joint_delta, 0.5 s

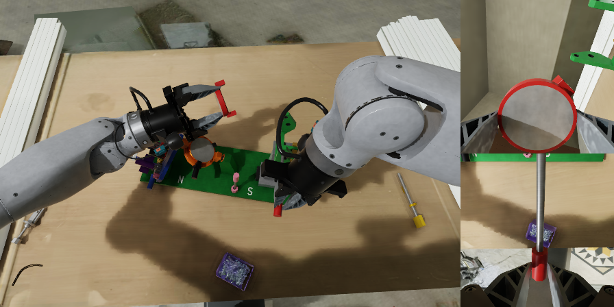R joints 39 -32 -23 -125 -143 19 -77, 243 -84 266, -19 31 -93, -21 -94 -26, 14. L joints 5 -32 19 -97 7 -36 28, 466 19 294, 29 -94 15, -16 -20 -97, 65. Camera 101 15 757, 46 -2 -89, -5 -100 0

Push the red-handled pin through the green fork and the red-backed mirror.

R500500500500500500500486 L408382544560212469214459
